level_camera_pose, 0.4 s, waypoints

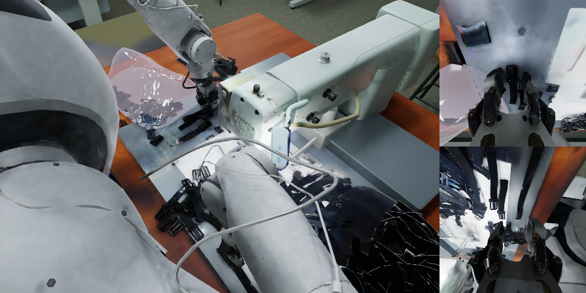R 47 624 268, 9 100 3, -71 9 -70, 48. L -31 706 810, 15 98 12, 62 0 -78, 36. Camera 720, 0 75 66, 100 0 0
R512656317509600503429509430048 L492676452515598512562500422036

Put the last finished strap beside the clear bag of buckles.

R512656317509600503429509430050 L486659449515598512562500422044
